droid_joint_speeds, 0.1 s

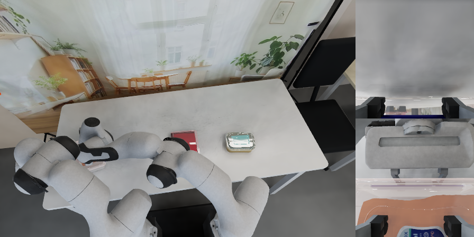R joints 49 68 15 -55 12 139 -16, 413 508 93, -12 44 -89, 96 29 1, 59. L joints 47 50 8 -98 -48 98 24, 401 575 27, 25 -79 -56, 96 29 2, 60. Camera -131 20 1182, 55 -4 -83, -10 -99 -2

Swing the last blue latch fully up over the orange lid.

[-0.01, 0.03, 0.02, 0.06, 0.02, -0.05, -0.01, 0.23, 0.02, 0.01, 0.04, 0.08, 0.02, -0.08, -0.02, 0.23]
